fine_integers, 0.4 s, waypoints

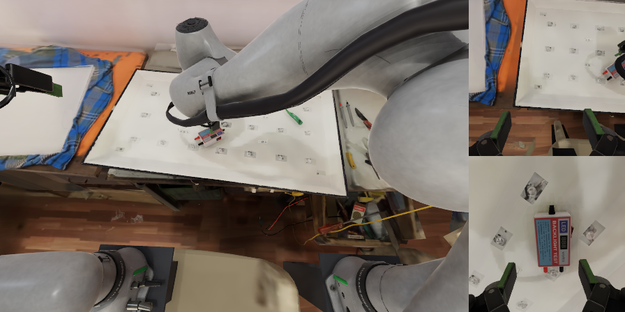R 485 125 116, -2 5 -100, -82 -57 -1, 80. L 347 413 411, 49 2 -87, 2 -100 -2, 91. Camera 69 -1 706, 44 4 -90, 4 -100 -2
48456,12535,11585,-27488,14461,644,7993,34748,41308,41113,-30180,-253,-7927,9080

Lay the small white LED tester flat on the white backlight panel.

47284,12451,12708,-27548,14585,1210,8028,34749,41308,41118,-30179,-253,-7928,9080
